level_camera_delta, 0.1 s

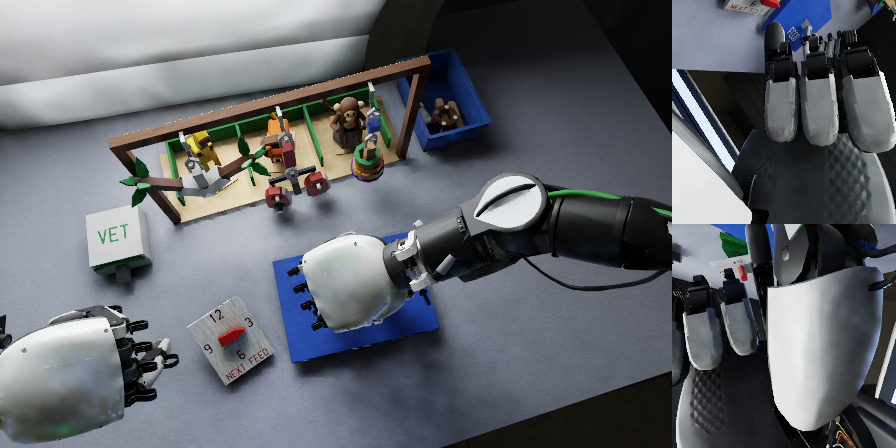R 27 584 143, 2 100 -2, 98 -1 22, 30, tips 22 102 80, 26 49 87, 23 74 8, 41 72 -2, 58 70 -13. L -239 515 56, 2 100 -5, 97 -1 26, 92, tips 30 -133 70, 33 -17 82, 15 -76 6, 30 -74 -6, 46 -72 -18. Camera 636, 0 93 37, 100 0 0

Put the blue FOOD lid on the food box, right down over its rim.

R524473506502499502506t500500500i500501500 L500500500500500500504t500500500i500499500r500500500
